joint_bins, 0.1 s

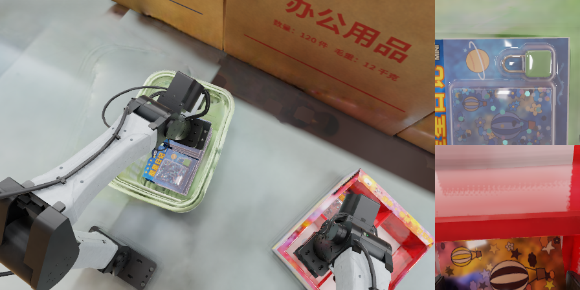R joints -2 90 55 -56 2 109, 254 -214 66, 0 -3 -100, -93 36 -1, 66. L joints -2 92 66 -45 -3 -11, 354 197 117, 33 5 -94, 16 -99 1, 83. Camera 147 -5 783, 30 16 -94, 48 -87 0

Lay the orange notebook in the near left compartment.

128 130 127 129 128 128 146 128 129 127 130 128 128 216
